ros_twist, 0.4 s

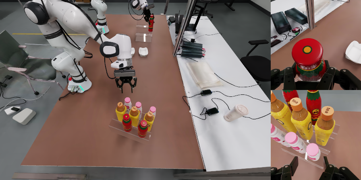R 462 -778 275, 6 -52 -85, -100 -10 -1, 62. L 680 293 246, 47 -53 -71, -75 -66 0, 58. Camera 534 -1246 930, -2 59 -80, 100 4 0

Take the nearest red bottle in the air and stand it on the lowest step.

right_twist: {linear: {x: 0.001, y: 0.001, z: -0.002}, angular: {x: 0.00, y: 0.00, z: 0.00}}
right_gripper: {position: 0.062}
left_twist: {linear: {x: 0.000, y: 0.000, z: 0.000}, angular: {x: 0.00, y: 0.00, z: 0.00}}
left_gripper: {position: 0.040}
